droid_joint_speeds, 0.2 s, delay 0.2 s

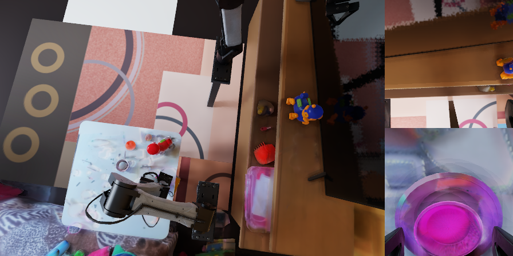R joints 169 157 36 39 0 4, -213 -267 30, -13 3 -99, 25 97 -1, 75. L joints 12 77 97 -84 7 11, 274 347 592, 46 -3 -89, -1 -100 3, 98. Camera -74 -136 1091, -2 16 -99, 99 13 0

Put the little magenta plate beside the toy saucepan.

[0.02, 0.00, 0.01, -0.02, 0.01, 0.02, 0.37, 0.00, 0.00, 0.00, 0.00, 0.00, 0.00, 0.00]
